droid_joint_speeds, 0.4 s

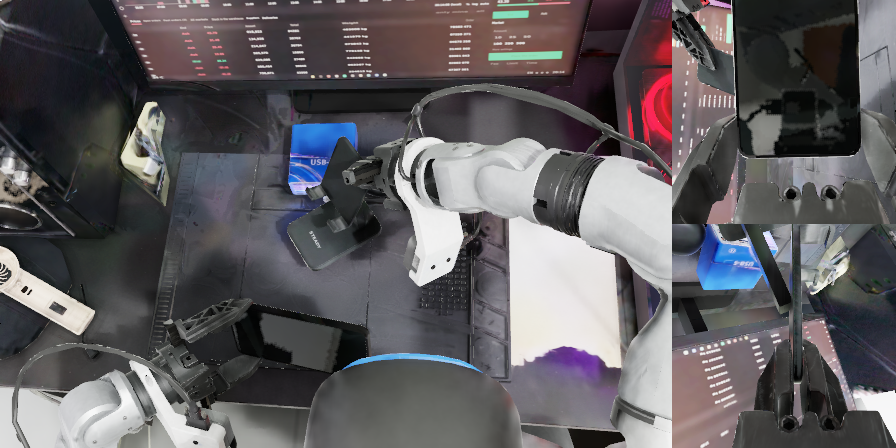R joints -114 -36 110 5 -26 -14 7, 333 76 199, 37 63 -68, -52 75 41, 5. L joints 32 46 34 -8 -8 -63 -59, 168 190 149, 59 -75 -30, -47 -2 -88, 78. Camera 2 8 856, 38 12 -92, 5 -99 -11

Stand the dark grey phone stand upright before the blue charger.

[0.08, 0.24, 0.08, 0.55, -0.58, -0.41, -0.91, 1.00, 0.00, 0.00, 0.00, 0.00, 0.00, 0.00, 0.00, 0.41]
